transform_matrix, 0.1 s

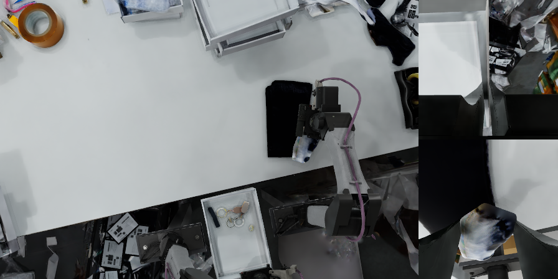R 268 -287 60, 10 -7 -99, -32 -95 3, 67. L -156 12 5, 0 5 -100, -100 0 0, 5. Camera 256 51 1223, 5 -1 -100, -19 -98 0
right matrix: 0.941 -0.324 0.096 0.268 -0.318 -0.946 -0.068 -0.287 0.113 0.034 -0.993 0.060; gripper: 0.067
left matrix: -0.001 -1.000 -0.002 -0.156 -0.999 0.001 0.046 0.012 -0.046 0.002 -0.999 0.005; gripper: 0.005

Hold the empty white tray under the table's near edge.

right matrix: 0.981 -0.174 0.087 0.283 -0.172 -0.985 -0.033 -0.324 0.092 0.017 -0.996 0.051; gripper: 0.050
left matrix: -0.002 -1.000 -0.028 -0.162 -1.000 0.002 0.015 0.003 -0.014 0.028 -1.000 0.049; gripper: 0.000
